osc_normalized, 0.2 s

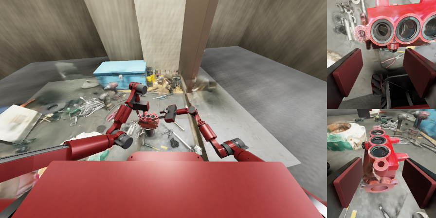R 601 40 382, 19 86 -47, 98 -22 0, 50. L 594 208 410, -1 1 -100, -19 -98 0, 53. Base. Camera 94 0 1046, 66 1 -75, 1 -100 -1

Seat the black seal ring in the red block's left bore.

done
